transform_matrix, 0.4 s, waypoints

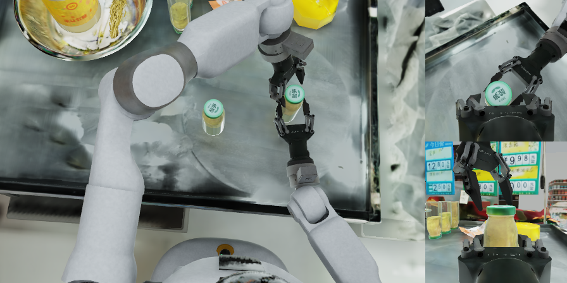R 534 -131 107, 98 17 0, 17 -98 0, 61. L 523 -127 166, -22 -35 -91, -86 52 1, 79. Camera 93 45 1263, 25 2 -97, 9 -100 0
right matrix: 0.004 0.174 0.985 0.534 0.002 -0.985 0.174 -0.131 1.000 0.002 -0.004 0.107; gripper: 0.061
left matrix: -0.469 -0.855 -0.220 0.523 -0.780 0.518 -0.350 -0.127 0.414 0.008 -0.910 0.166; gripper: 0.079

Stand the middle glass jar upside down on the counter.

right gripper: 0.020
left matrix: -0.374 -0.912 -0.170 0.534 -0.830 0.410 -0.377 -0.114 0.413 0.000 -0.911 0.204; gripper: 0.082
